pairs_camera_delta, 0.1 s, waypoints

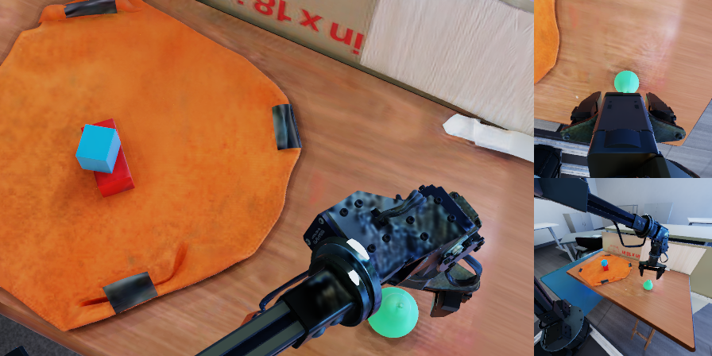R 97 83 669, 0 35 94, 98 19 -7, 55. Camera 743, 0 -35 -94

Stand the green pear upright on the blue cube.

position x=+6 y=+7 z=+8 rotation rx=+0.1 ry=-0.6 rz=-0.1 grip=+1
